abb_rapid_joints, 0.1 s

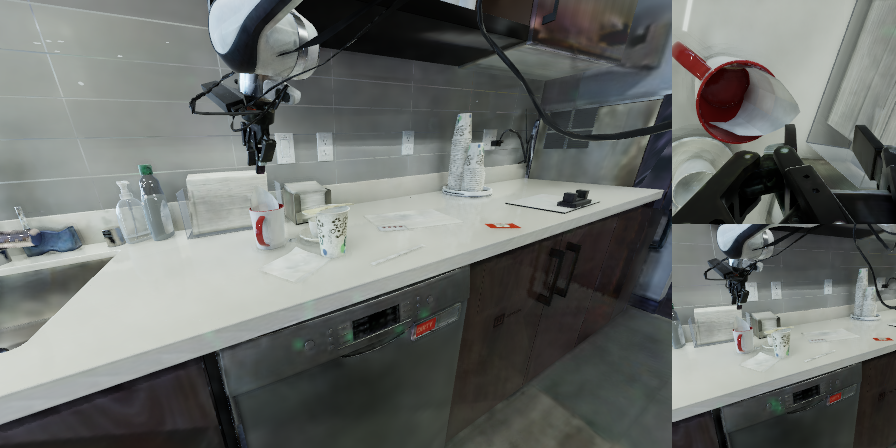R joints 15 40 10 -63 -10 127 95, 798 301 217, 38 14 -91, 86 30 41, 46. Camera 131 353 252, 88 -36 -31, -39 -92 -4
MoveAbsJ [14.9,39.7,9.6,-63.0,-9.6,127.3,95.4], vmax, fine, tool0;
g_MoveTo 45.7;

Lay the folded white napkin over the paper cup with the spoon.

MoveAbsJ [15.2,43.7,9.7,-57.6,-9.3,123.6,94.4], vmax, fine, tool0;
g_MoveTo 46.0;
